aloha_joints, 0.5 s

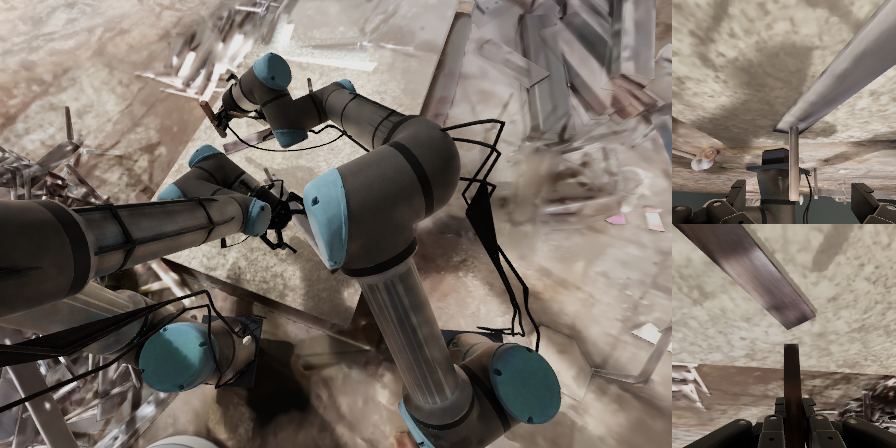R joints 121 -37 65 -156 -55 -37, 621 407 135, 13 76 -64, -99 17 -1, 17. L joints 72 -79 137 -124 -151 117, 279 112 93, -45 -77 -45, 86 -50 0, 88. Camera 60 -7 758, 37 6 -93, 6 -100 -5
[1.264, -1.383, 2.398, -2.173, -2.627, 2.037, 1.00, 2.115, -0.649, 1.128, -2.721, -0.956, -0.638, 0.19]

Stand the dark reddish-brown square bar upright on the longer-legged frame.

[1.264, -1.383, 2.398, -2.173, -2.627, 2.037, 1.00, 2.113, -0.619, 1.145, -2.764, -0.956, -0.639, 0.00]
